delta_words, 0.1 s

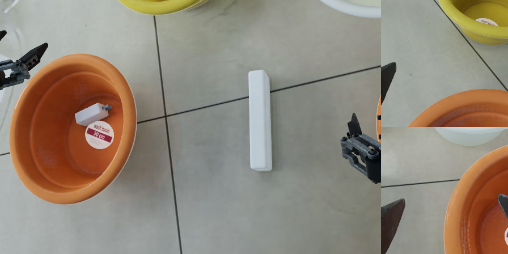R 61 518 105, -8 74 67, 100 2 9, 83. L -496 481 274, 29 57 76, 93 1 -37, 101. Camera 716, -36 92 18, 93 37 0

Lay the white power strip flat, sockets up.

R left 61 down 13 away 3 tipnear 6 cw 1 tipright 1 close 17
